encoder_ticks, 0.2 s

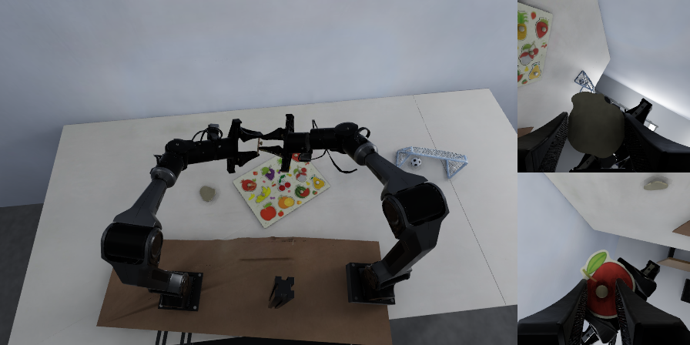R joints 16 99 -68 84 53 51, 354 14 275, 26 89 -37, -95 15 -29, 26. L joints -3 90 -63 -81 55 -7, 354 40 273, 32 -88 -35, 46 -18 87, 57. Camera -98 40 976, 46 -1 -89, -3 -100 -1
2227,3174,1280,3008,2655,2629,26,2016,3076,1329,1129,2678,1963,57

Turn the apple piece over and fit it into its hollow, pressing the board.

2227,3173,1280,3009,2655,2625,26,2016,3076,1329,1129,2678,1963,16
